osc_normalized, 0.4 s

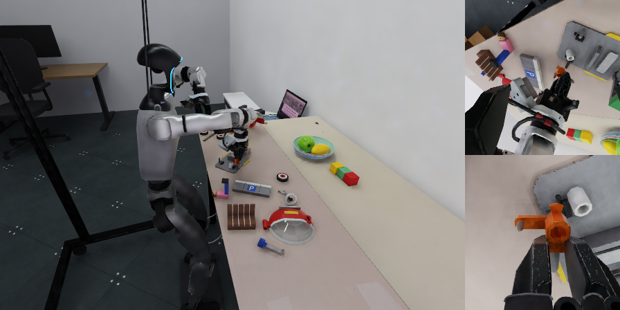R 284 -41 56, -5 -2 -100, -43 90 1, 12. L 169 77 193, 10 -54 -84, 51 75 -42, 81. Camera 69 -845 587, 20 83 -53, 97 -23 0

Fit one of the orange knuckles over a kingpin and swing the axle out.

[0.030, 0.003, -0.031, 0.006, -0.007, -0.001, 1.00, 0.000, 0.000, 0.000, 0.000, 0.000, 0.000, -0.99]
